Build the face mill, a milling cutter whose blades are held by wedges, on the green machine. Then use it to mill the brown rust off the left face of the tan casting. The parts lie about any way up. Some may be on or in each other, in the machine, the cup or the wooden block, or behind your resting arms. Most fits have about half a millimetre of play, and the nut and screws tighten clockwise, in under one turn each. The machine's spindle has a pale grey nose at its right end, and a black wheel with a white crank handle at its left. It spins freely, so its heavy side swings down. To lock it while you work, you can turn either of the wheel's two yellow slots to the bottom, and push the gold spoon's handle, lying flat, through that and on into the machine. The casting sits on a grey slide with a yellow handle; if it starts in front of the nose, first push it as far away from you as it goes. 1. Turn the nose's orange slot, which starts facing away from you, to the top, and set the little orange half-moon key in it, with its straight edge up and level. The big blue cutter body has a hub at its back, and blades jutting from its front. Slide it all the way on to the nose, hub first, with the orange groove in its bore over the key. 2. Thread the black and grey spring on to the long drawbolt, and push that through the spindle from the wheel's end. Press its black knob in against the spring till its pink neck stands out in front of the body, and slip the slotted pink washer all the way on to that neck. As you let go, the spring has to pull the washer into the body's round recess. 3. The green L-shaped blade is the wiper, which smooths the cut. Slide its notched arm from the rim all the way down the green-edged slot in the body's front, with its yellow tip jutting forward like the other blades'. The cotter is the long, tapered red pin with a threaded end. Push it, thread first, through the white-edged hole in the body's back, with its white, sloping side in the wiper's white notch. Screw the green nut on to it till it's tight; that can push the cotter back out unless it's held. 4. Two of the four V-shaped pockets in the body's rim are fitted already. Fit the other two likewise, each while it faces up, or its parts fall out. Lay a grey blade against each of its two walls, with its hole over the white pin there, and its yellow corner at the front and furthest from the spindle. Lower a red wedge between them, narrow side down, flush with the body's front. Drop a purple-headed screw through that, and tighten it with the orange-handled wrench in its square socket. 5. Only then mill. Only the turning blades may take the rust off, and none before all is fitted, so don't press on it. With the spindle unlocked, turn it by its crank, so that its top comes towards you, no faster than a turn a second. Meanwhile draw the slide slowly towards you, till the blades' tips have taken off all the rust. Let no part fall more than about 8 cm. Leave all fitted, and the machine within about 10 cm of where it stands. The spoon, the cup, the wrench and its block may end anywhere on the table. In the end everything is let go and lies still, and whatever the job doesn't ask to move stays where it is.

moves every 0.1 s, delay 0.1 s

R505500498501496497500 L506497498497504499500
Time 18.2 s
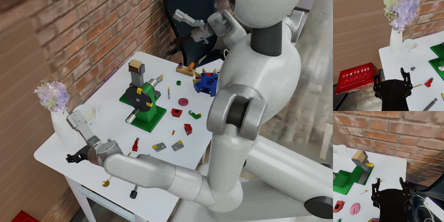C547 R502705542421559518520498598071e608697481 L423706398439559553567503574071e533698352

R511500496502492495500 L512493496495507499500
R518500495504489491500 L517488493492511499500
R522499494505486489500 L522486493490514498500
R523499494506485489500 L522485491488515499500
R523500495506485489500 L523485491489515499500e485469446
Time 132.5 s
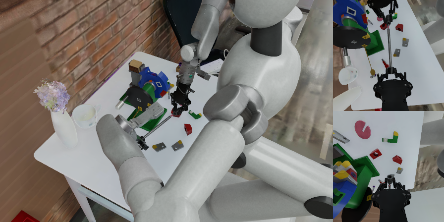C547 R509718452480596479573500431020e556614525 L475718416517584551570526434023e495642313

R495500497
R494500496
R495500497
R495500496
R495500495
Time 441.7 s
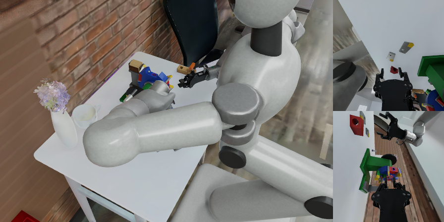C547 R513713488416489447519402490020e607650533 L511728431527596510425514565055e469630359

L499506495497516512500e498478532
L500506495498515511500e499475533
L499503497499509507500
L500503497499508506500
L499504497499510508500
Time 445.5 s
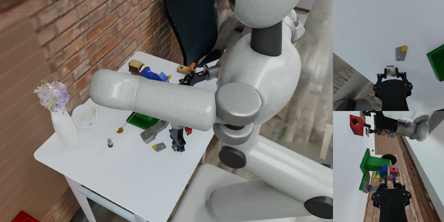C547 R513713488416489447519402490020e607650533 L509744427500600500452500588032e471623387

L500479501
L502473500
L502482501
L502493501
L504498499
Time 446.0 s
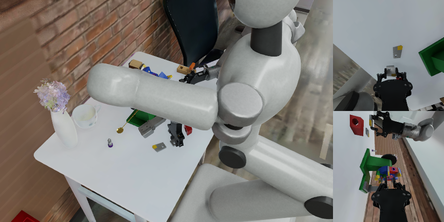C547 R513713488416489447519402490020e607650533 L508736428499600500451499587032e471617384

L504498499
L504499500
L502499500
hold
hold
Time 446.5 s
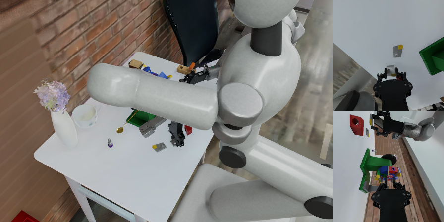C547 R513713488416489447519402490020e607650533 L509736428500600500452499588032e471617384

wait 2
L504497500499497495490
L508495501499495491490
L507492505500493487490
L509490505500492484490
L508489506501491484490
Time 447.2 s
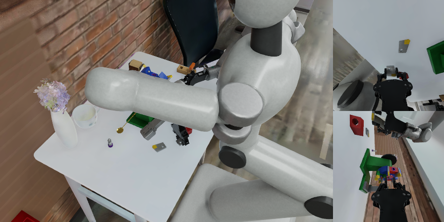C547 R513713488416489447519402490020e607650533 L515732427520598499446512583032e470617378

L509490505500490484490
L509490505500490484490
L510490505500491484490e497515478
L510490505500491484490e498517479
L511491505500491483490
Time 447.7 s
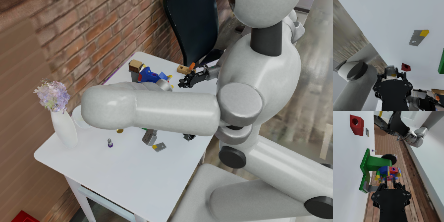C547 R513713488416489447519402490020e607650533 L522726429546589503441528575032e469620369

L510491504500491483490
L510491504499490483490
L509491504499490484490
L508491505499491484490
L507490505499491483490
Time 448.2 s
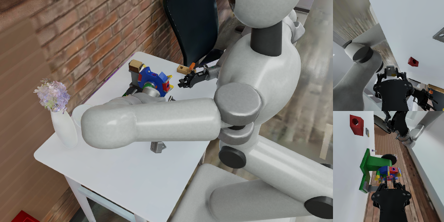C547 R513713488416489447519402490020e607650533 L530719430573568511443551565032e469628361

L505491505498490484490
L504491504498490484490
L504490504498491484490
L502491504497491484490
L502491505497490484490
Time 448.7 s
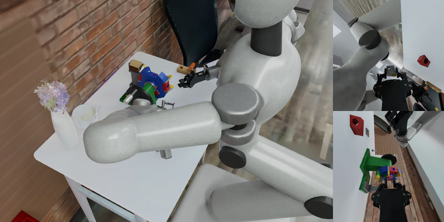C547 R513713488416489447519402490020e607650533 L534712432588543522452570554032e470634357

L500491505497490484490
L500490504496491484490
L498490505496490484490
L498490505496490484490
L496491505495491484490
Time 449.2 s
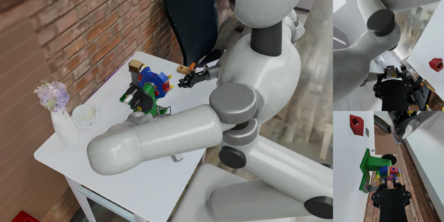C547 R513713488416489447519402490020e607650533 L536706434592519534467584543032e471640354

L495490505495491484490
L494490505495491484490
L494490504494491484490
L493490505494491485490
L492490505494491485490
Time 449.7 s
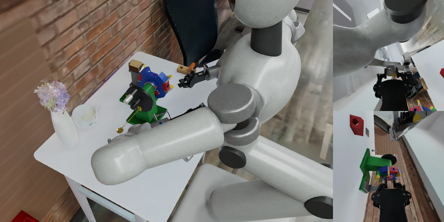C547 R513713488416489447519402490020e607650533 L534697437587493549491595530032e473646350

L491491505494491484490
L491491504494491484490
L491492504493492485490
L492492504493493484490
L493492503494493483490
